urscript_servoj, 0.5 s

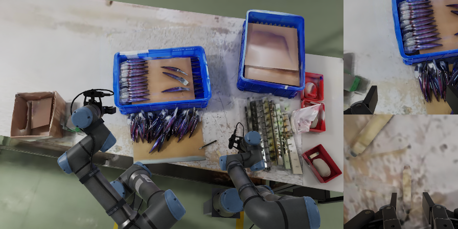R joints -80 -77 -149 -44 90 -63, 295 -388 44, 0 0 -100, 95 -30 0, 35. L joints -44 -53 -109 -84 70 40, 375 366 450, 52 3 -86, 2 -100 -2, 88. Camera -122 2 1629, 38 2 -93, 6 -100 0
servoj([-1.3918, -1.3439, -2.6025, -0.7695, 1.5751, -1.1011]) # right
rq_move(152) # right
servoj([-0.7762, -0.9226, -1.9099, -1.4589, 1.2189, 0.6896]) # left
rq_move(0) # left

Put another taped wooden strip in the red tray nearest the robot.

servoj([-1.3918, -1.3849, -2.6266, -0.7057, 1.5754, -1.0934]) # right
rq_move(155) # right
